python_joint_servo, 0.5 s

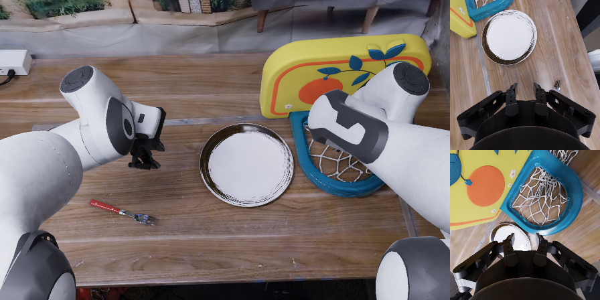R joints -29 13 21 -125 14 148 -17, 597 -318 173, 22 17 -96, -73 -63 -28, 50. L joints -11 18 2 -119 -27 138 70, 583 111 143, 3 -30 -95, -97 23 -10, 38. Camera 86 -37 1042, 49 -2 -87, -4 -100 0
right.servo_j([-0.513, 0.228, 0.360, -2.190, 0.249, 2.583, -0.289])
right.gripper.move(0.050)
left.servo_j([-0.189, 0.312, 0.026, -2.085, -0.465, 2.417, 1.223])
left.gripper.move(0.038)

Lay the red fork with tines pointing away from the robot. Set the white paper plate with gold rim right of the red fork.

right.servo_j([-0.447, 0.240, 0.419, -2.341, 0.268, 2.719, -0.337])
left.servo_j([-0.211, 0.214, 0.109, -2.296, -0.194, 2.516, 1.196])
